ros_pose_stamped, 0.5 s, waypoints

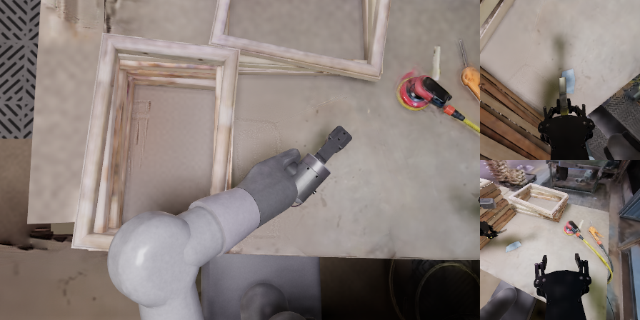R 359 -440 303, 76 29 -58, 36 -93 0, 71. L 417 -16 144, 10 -14 -99, -69 -72 3, 18. Camera 340 198 1164, 12 -7 -99, -2 -100 7
right_pose: {position: {x: 0.3589, y: -0.4402, z: 0.3033}, orientation: {x: -0.875, y: -0.162, z: -0.449, w: 0.080}}
right_gripper: {position: 0.0706}
left_pose: {position: {x: 0.4171, y: -0.0158, z: 0.1438}, orientation: {x: 0.925, y: -0.370, z: 0.071, w: 0.045}}
left_gripper: {position: 0.0180}

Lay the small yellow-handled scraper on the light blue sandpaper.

left_pose: {position: {x: 0.4001, y: -0.0463, z: 0.0522}, orientation: {x: 0.929, y: -0.366, z: 0.046, w: 0.022}}
left_gripper: {position: 0.0000}
